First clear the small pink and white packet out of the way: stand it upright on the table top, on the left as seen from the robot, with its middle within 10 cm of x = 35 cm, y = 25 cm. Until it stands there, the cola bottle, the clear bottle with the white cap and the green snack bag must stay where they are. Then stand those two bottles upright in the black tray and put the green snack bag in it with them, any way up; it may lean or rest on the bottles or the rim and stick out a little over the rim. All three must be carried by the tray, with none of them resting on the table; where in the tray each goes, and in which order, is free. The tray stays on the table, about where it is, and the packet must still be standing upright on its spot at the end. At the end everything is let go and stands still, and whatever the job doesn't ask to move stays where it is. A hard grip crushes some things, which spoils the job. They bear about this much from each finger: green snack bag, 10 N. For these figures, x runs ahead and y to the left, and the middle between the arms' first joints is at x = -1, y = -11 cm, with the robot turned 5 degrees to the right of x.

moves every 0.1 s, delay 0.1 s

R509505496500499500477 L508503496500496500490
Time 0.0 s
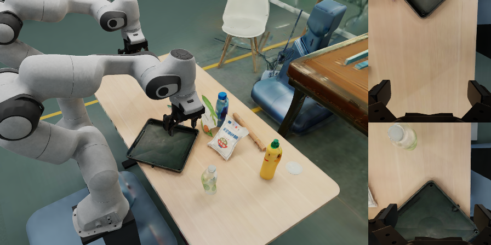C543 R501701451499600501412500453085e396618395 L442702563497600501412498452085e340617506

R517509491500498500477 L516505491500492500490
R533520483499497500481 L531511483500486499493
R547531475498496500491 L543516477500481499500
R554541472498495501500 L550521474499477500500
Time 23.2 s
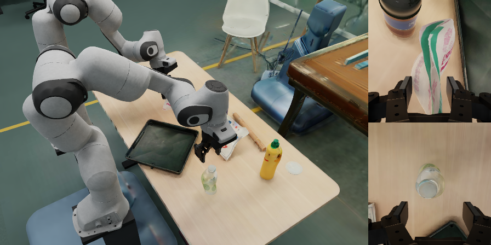C543 R527722438500600499416499446061e424609406 L477746563520594473458483411038e389612532

L452497528527489498490
L451497527522491498490
L450497526518494498490
L448497527512497499490
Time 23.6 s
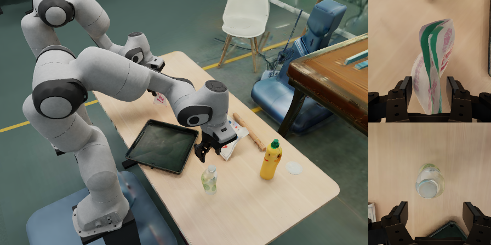C543 R527722438500600499416499446061e424609406 L463747572523597498469505405038e380610525

L446498530508499499490
L446498531505501499490
L446498532504502499490
L449498530503503499490
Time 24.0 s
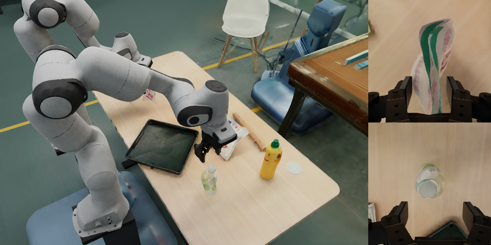C543 R527722438500600499416499446061e424609406 L447747579523597504474510404038e372609521

L451499528503503499490
L457501525503503500490
L462502523502503500490
L469504521502504500490
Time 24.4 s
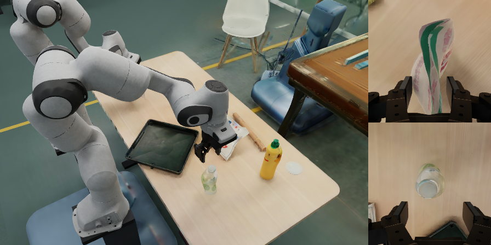C543 R527722438500600499416499446061e424609406 L432748586523597506475512404038e367609519

L474504520502504500490
L480504517502504500490
L485504515502504500490
L490503512502504501490
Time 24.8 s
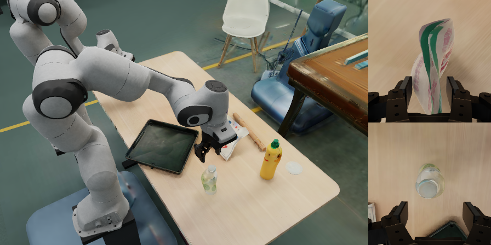C543 R527722438500600499416499446061e424609406 L425749590524597505475512404038e365609520

L494503510502503501490
L497502509502503501490
L497502508502503501490
L497502508502503501490
L497502508502503501490
L497502508502503501490
L497502508502503501490
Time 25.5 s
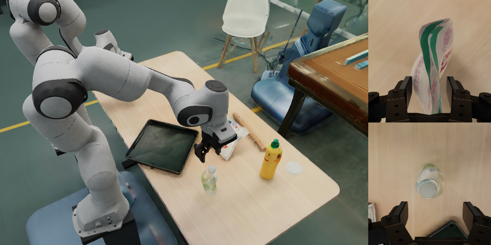C543 R527722438500600499416499446061e424609406 L424749591524597505474512404038e365609521

L498502508502503501490
L499502507
L500501506
L501500505
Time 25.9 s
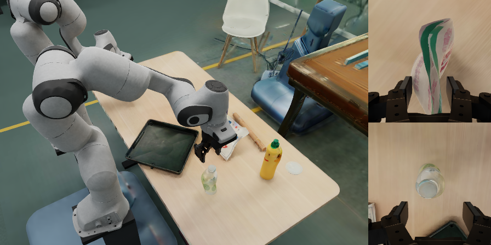C543 R527722438500600499416499446061e424609406 L423750592523597506472513405038e365609521

L502500505
L502499505
L502499504
L502499504
L501499504
L501499504
L501499504
L501499504
L502499504
L501500504
L501500503
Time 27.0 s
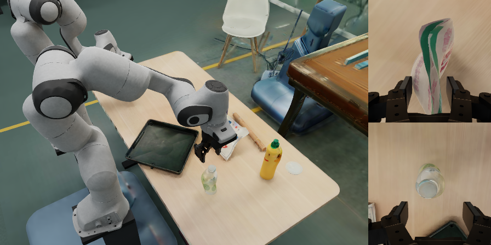C543 R527722438500600499416499446061e424609406 L423750592523597506471513405038e366609522

L501501502
hold
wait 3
L501504501
L501508500501500499490
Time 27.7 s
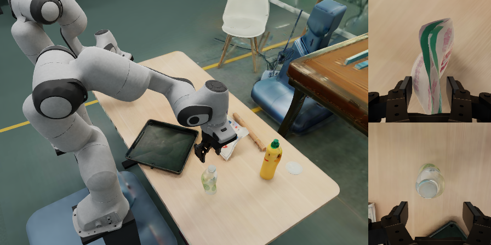C543 R527722438500600499416499446061e424609406 L423750593523597507471513405038e366609522

L501511500
L503512498
L503512496
L504510497
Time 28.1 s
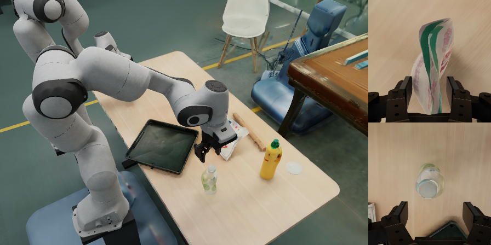C543 R527722438500600499416499446061e424609406 L422753594524597508471514405038e368609526

L505508497
L505506498
L505504498
L505502498
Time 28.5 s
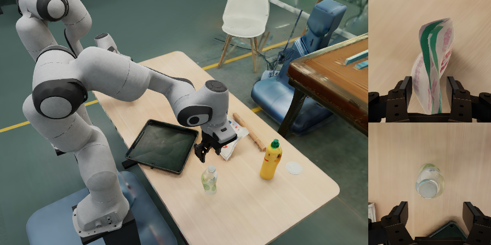C543 R527722438500600499416499446061e424609406 L422755594523597507471514405038e370609528

L505501498
L504500497
L504500497
L504500497
L504500497
L504500497
L504500497
